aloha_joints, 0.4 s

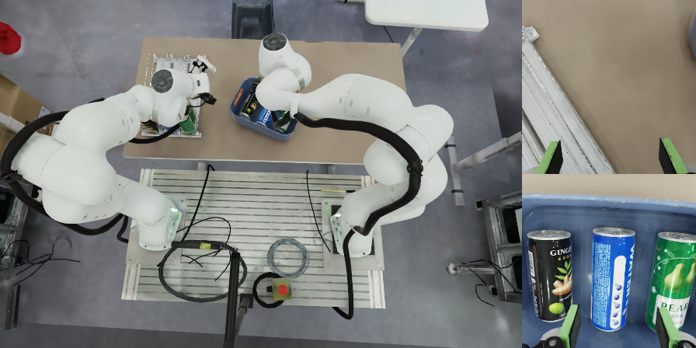R joints 10 4 32 -120 -3 124 63, 418 -44 116, 2 0 -100, -32 -95 -1, 66. L joints -19 -16 -2 -158 1 170 15, 465 225 93, 45 -16 -88, -55 -82 -13, 83. Camera -194 -26 1155, 29 1 -96, 3 -100 0
[-0.326, -0.287, -0.043, -2.750, 0.014, 2.973, 0.262, 1.00, 0.171, 0.062, 0.556, -2.100, -0.058, 2.170, 1.105, 0.80]

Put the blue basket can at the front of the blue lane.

[-0.326, -0.287, -0.043, -2.750, 0.014, 2.973, 0.262, 1.00, 0.176, 0.082, 0.557, -2.079, -0.051, 2.156, 1.125, 0.80]
